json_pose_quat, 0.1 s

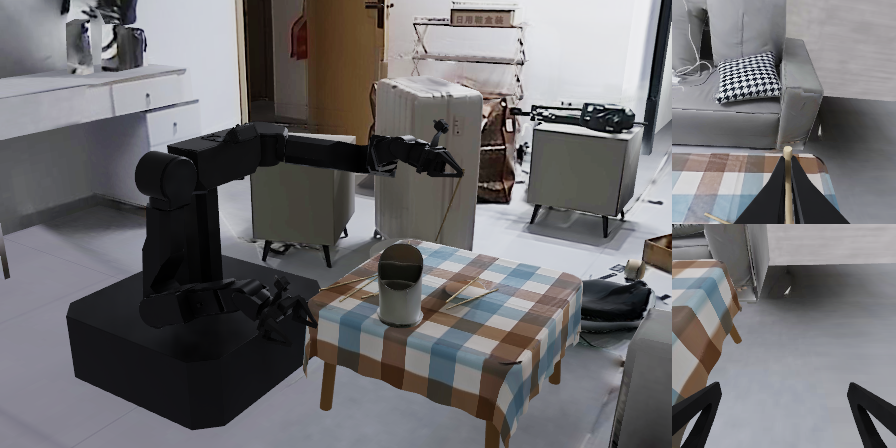R 554 -228 40, 93 0 -36, -1 -100 -3, 99. L 766 165 371, 96 -9 -25, -6 -99 13, 4. Base. Camera 1408 -1407 845, -51 79 -34, 84 54 0
{"right": {"position": [0.554, -0.228, 0.040], "rotation": [0.008, -0.824, 0.013, -0.567], "gripper": 0.099}, "left": {"position": [0.766, 0.165, 0.371], "rotation": [0.071, 0.789, 0.017, 0.610], "gripper": 0.004}, "base": [0.000, 0.000, 0.000]}

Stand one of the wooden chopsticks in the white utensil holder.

{"right": {"position": [0.555, -0.228, 0.040]}, "left": {"position": [0.762, 0.138, 0.391], "rotation": [0.073, 0.759, -0.007, 0.647], "gripper": 0.000}}
